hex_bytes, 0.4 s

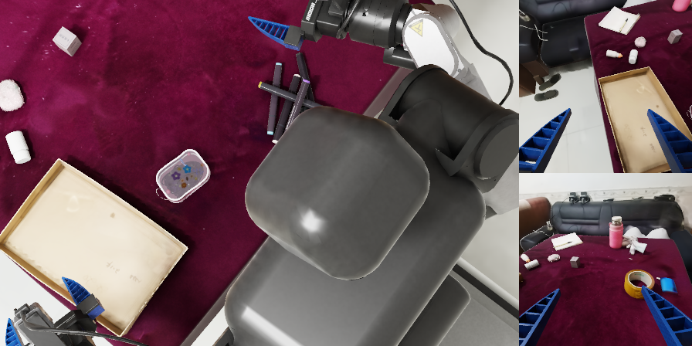R 14 1243 501, -90 27 34, 36 3 93, 102. L -352 1254 -23, -51 60 61, 78 3 62, 102. Camera 1492, 0 99 15, 100 0 0

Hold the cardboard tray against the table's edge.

82B2FCB7DB067F28D9000800800800800800800000
